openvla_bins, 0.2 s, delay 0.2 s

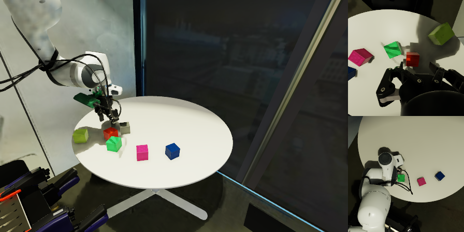R -346 43 737, -11 88 47, -85 -32 41, 89. Camera 509, 9 -88 -47

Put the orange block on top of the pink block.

128 128 128 128 128 128 255
